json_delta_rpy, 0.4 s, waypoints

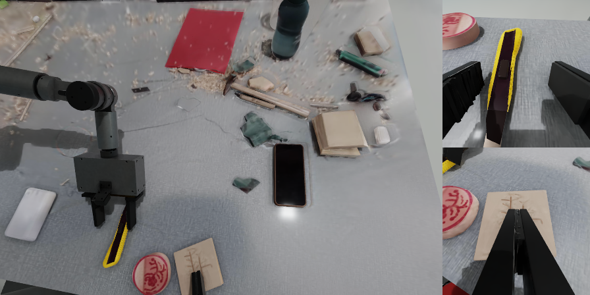R 396 -268 42, 29 70 -65, 93 -38 0, 0. L 310 -38 23, -57 -59 -57, -72 70 0, 72. Camera 517 -254 561, 19 33 -92, 77 -63 -7

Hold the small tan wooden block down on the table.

{"right": {"position": {"x": -0.9, "y": -1.8, "z": -3.2}, "rotation": {"roll": -0.1, "pitch": 0.1, "yaw": -0.1}}, "left": {"position": {"x": 1.3, "y": -1.7, "z": -1.5}, "rotation": {"roll": 0.1, "pitch": 0.0, "yaw": 0.3}, "grip": 0.49}}
